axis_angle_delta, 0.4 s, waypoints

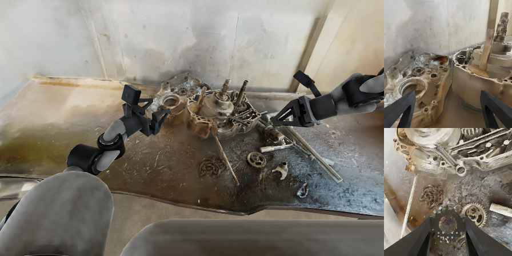R 456 -188 177, 28 67 -69, 43 -73 -53, 34. L 521 165 174, 79 -61 -7, -62 -78 -5, 70. Base. Camera 62 58 550, 70 0 -72, 1 -100 0

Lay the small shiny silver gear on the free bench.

right position: 0.0 4.7 2.3; rotation: 0.99 0.13 0.09 21.6; gripper: 0.0
left position: -4.3 -6.1 1.2; rotation: -0.11 -0.52 -0.85 23.6; gripper: 7.1
base: 0.0 0.0 0.0
